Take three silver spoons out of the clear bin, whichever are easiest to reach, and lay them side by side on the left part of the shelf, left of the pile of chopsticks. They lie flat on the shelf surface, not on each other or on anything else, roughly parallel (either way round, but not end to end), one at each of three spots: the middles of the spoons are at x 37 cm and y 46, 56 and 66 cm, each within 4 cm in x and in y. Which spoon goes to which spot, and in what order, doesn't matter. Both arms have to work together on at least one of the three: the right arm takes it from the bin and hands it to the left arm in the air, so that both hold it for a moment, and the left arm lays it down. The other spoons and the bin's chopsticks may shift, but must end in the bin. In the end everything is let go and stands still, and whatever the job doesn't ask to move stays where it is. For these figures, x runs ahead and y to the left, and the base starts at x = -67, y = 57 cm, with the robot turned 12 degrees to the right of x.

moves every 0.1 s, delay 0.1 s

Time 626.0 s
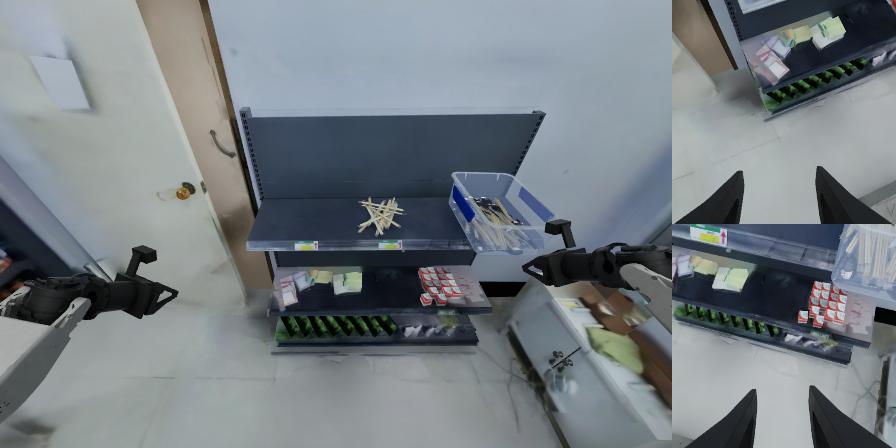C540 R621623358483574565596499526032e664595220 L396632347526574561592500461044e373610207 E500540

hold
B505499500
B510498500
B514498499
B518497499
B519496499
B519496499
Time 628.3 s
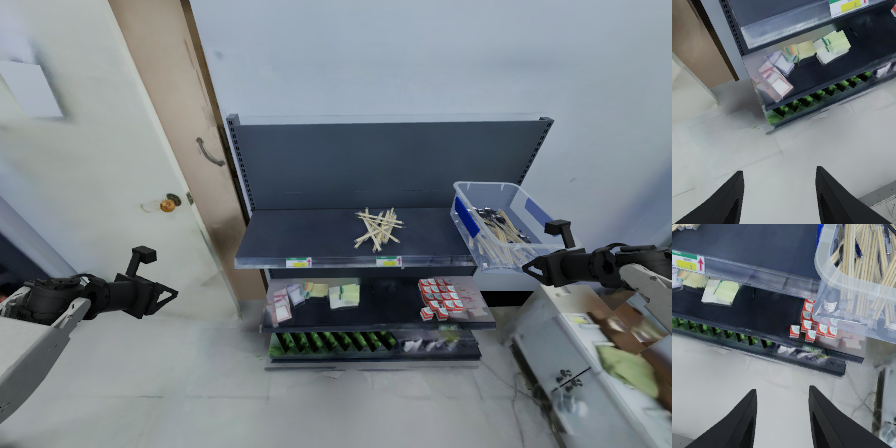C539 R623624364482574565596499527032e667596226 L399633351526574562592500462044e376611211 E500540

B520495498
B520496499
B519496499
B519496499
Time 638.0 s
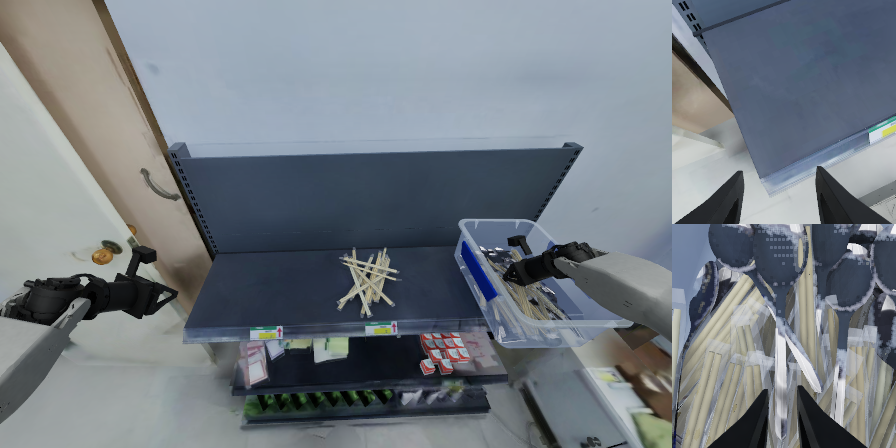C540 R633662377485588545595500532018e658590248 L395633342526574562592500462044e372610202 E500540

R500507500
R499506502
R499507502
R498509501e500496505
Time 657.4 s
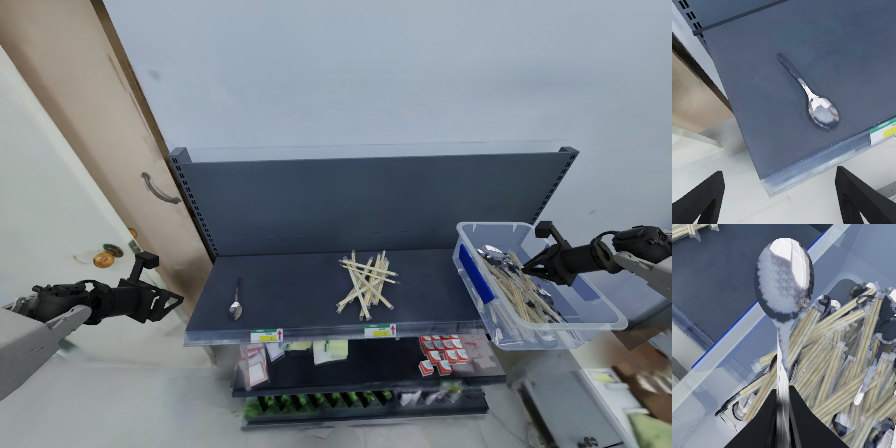C540 R620629361462581545576500565007e669577234 L397636346526574561592499462069e360580208 E500540

R431498529500502501494
R425497531500501501494
R424497532500503500494e469524553
R418498532499503500494e472503559
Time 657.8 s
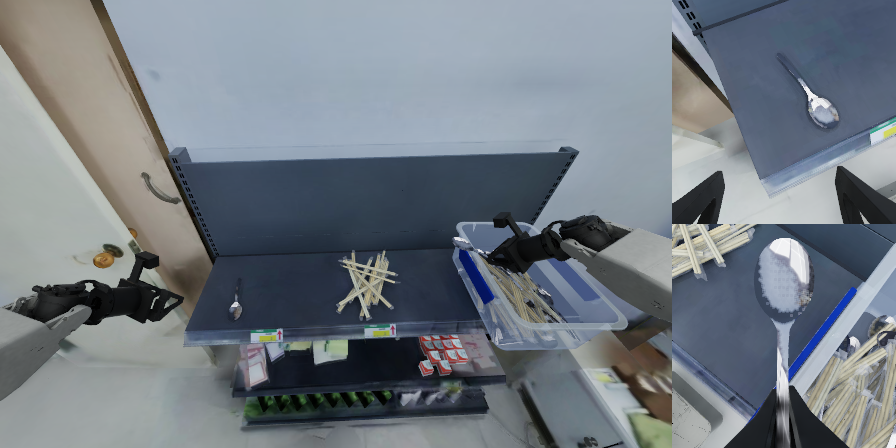C540 R598630371464581546578500562007e662588246 L397636346526574561592499462069e360580208 E500540

R410497530499504500494e472491564
R405493533500506499494e468484571
R391494531501506498494e459488576
R379499527500507498494e449496579
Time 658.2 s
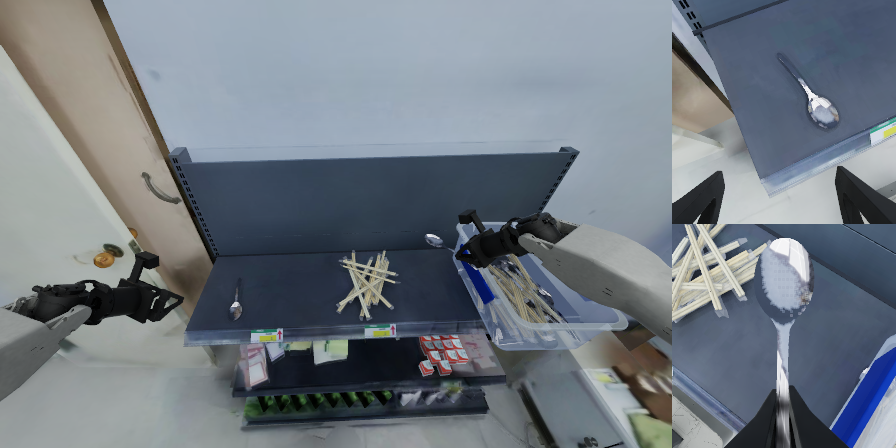C540 R582631377465581547581501559007e655590258 L397636346526574561592499462069e360580208 E500540

R367504517499506498494e440507578
R364505509499506498494e432515573
R367506500499506498494e429520565
R372509492499506498494e426522558
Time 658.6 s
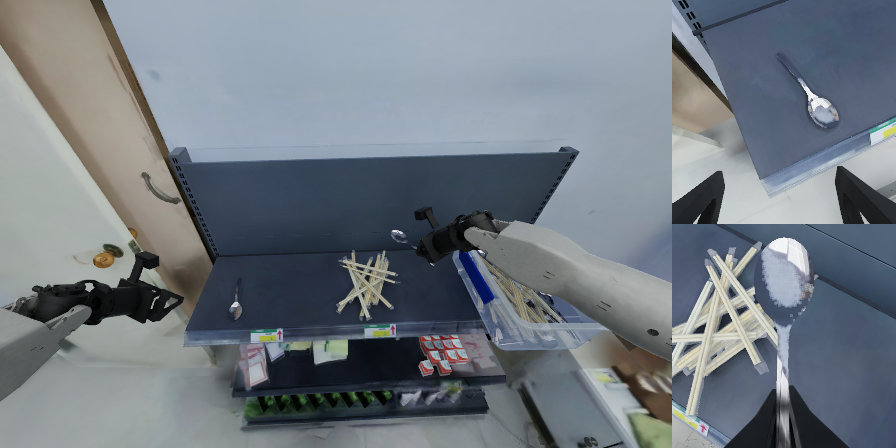C540 R556633381469582548584501554007e645592272 L397636346526574561592499462069e360580208 E500540

R375513487498506499494e424523552
R377515484498506499494e420522548
R378515482498506499494e416520545
R379514482499506500494e413517542
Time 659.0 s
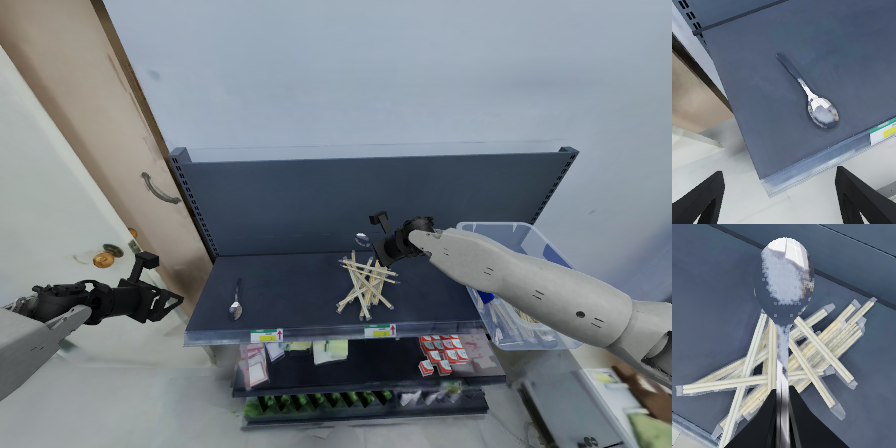C540 R528637380473583550588500548007e628598286 L397636346526574561592499462069e360580208 E500540

R379514481499507500494e408514539
R379514481499507500494e404511536
R378514481499507499494e405486544
R377514480499507499494e402461551
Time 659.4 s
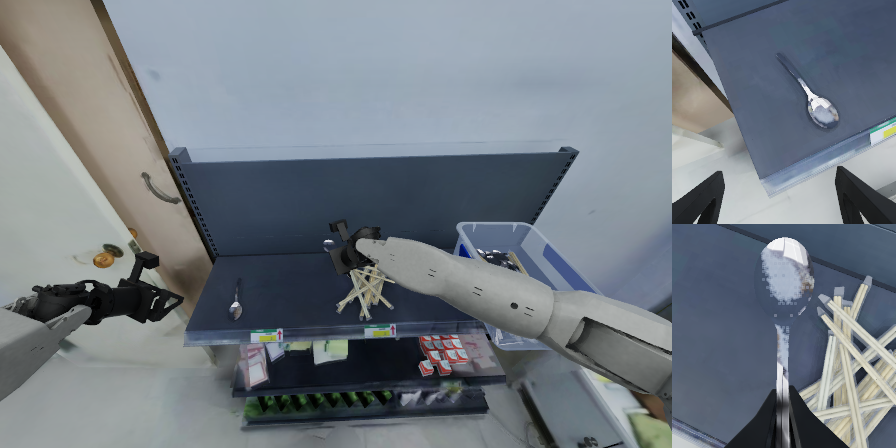C540 R497643376476583550591501542007e605601297 L397636346526574561592499462069e360580208 E500540

R378514482500508499494e398449550
R380511486501508499494e391448544
R390519490502509498494e390464529
R397530492502510498494e389483514
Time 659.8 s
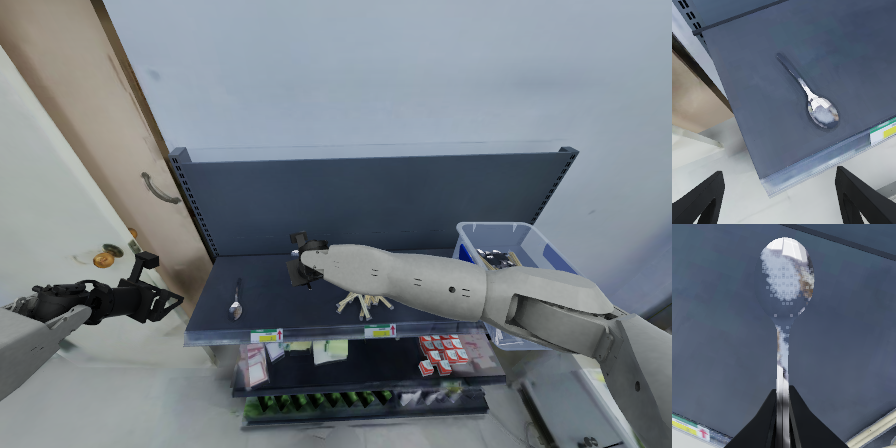C540 R474648372478584549593502538007e587596305 L397636346526574561592499462069e360580208 E500540

R413545493502509498494e399502500
R426557494501509499494e408516488
R442564494500508499494e422525481
R457566495500507499494e435531476
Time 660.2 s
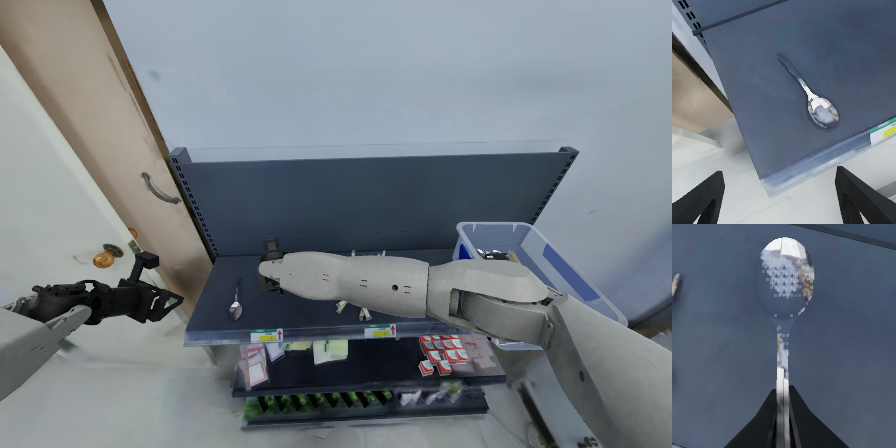C540 R456657373483584552595501530007e566595308 L397636346526574561592499462069e360580208 E500540

R472554495500505499494e454528477
R485538492e474521482
R495522494
R501513501
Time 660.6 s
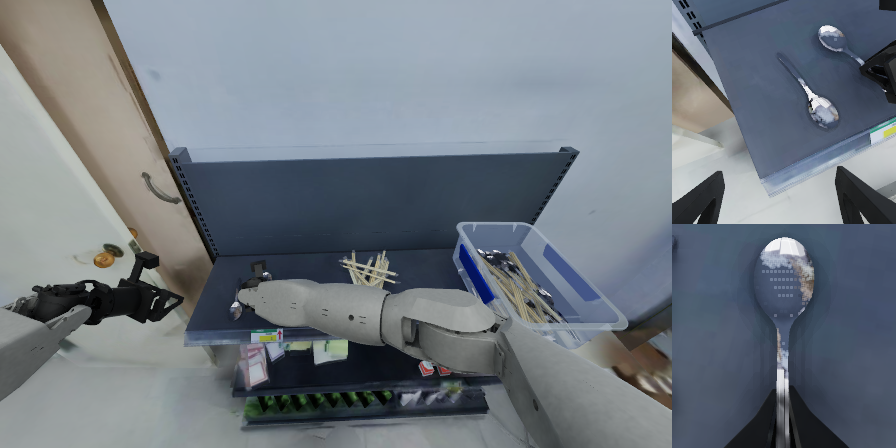C540 R445675370486584552596500526007e550604301 L397636346526574561592499462069e360580208 E500540

R503505505
hold
hold
hold
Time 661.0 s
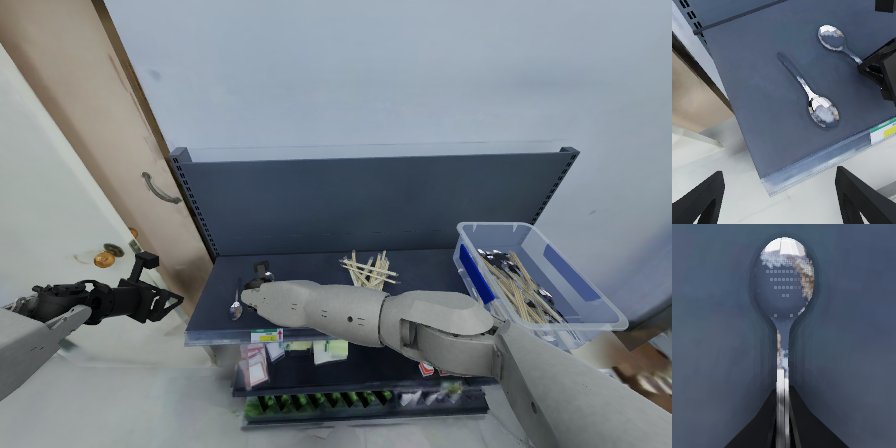C540 R446677373487584553597500525007e550605300 L397636346526574561592499462069e360580208 E500540

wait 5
R500499499500500500518
R500499499500500500518
R500499500500500500514
hold
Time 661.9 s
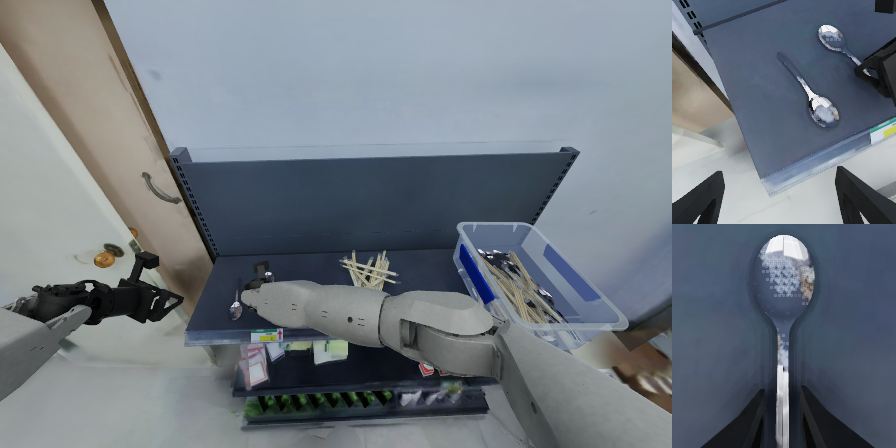C540 R446677373487584553597500525023e550605300 L397636346526574561592499462069e360580208 E500540

R500498500
R500498500
hold
R502487499
R504475499500499500500
R507455498500497501500
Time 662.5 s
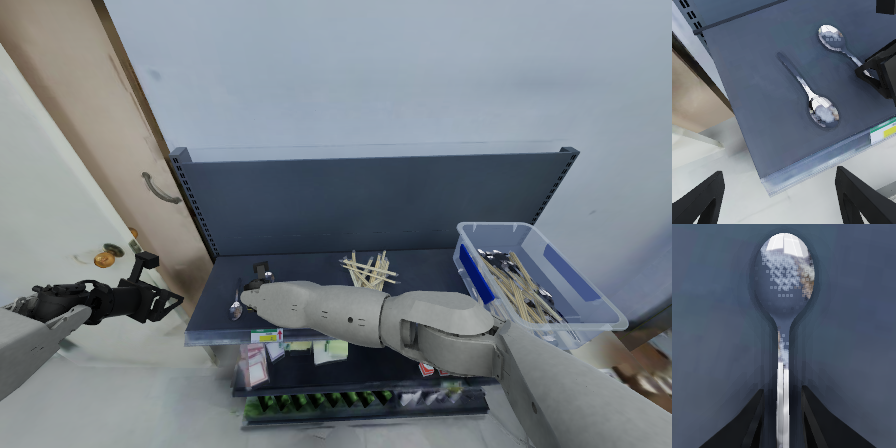C540 R446676371486584553597500525023e551604301 L397636346526574561592499462069e360580208 E500540

R513439503500496500500
R531435508501495500500e546460526
R544438510502495500500
R564453513502495500500
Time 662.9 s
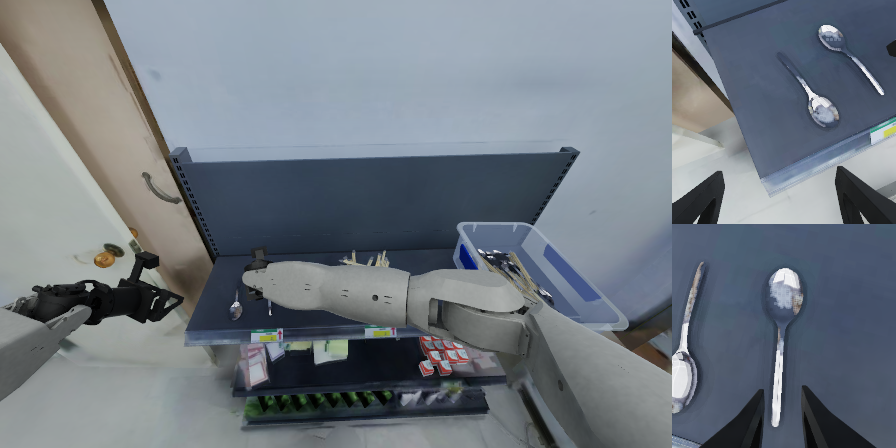C540 R451656369482584550595502532023e563596307 L397636346526574561592499462069e360580208 E500540

R575464517502495500500
R584476515501495500500e583485495
R592483513500495499500e587487488
R596482512500494500500e590486483
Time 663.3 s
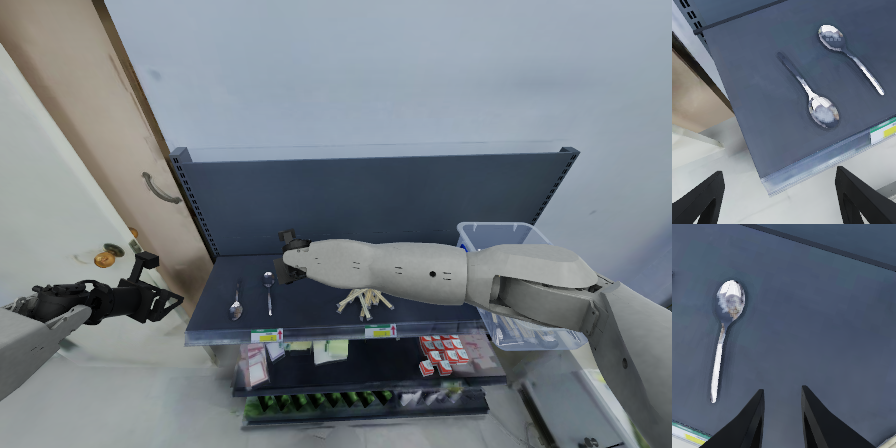C540 R475646373478584551592501538023e588586309 L397636346526574561592499462069e360580208 E500540

R601479514501494500500e592482477
R608479514501494500505e594480471
R614477515501494500505e595478465
R619476516501493500500e595476459
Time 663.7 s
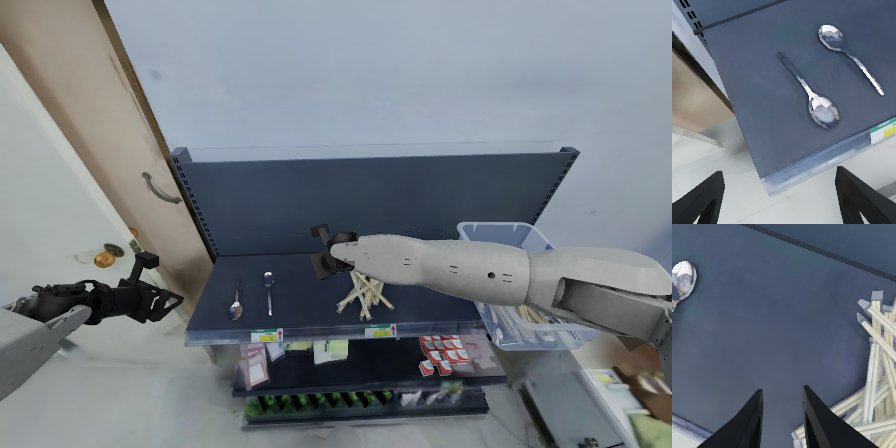C540 R495643376475583549590502543026e607584305 L397636346526574561592499462069e360580208 E500540

R623476515501493499500e593474454
R627475515501493499500e591472449
R630475514501493499500e587470445
R633474513501494499500e583469442
